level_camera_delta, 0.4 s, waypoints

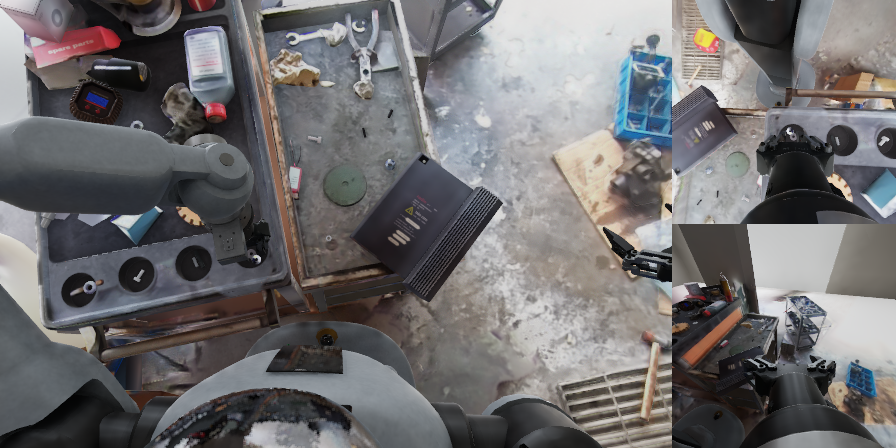R 447 688 191, -27 57 77, 94 -2 35, 102. L -152 875 162, 4 99 -17, -97 0 -23, 24. Camera 868, 0 97 25, 100 0 0

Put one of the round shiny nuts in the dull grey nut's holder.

L500489500500500500499
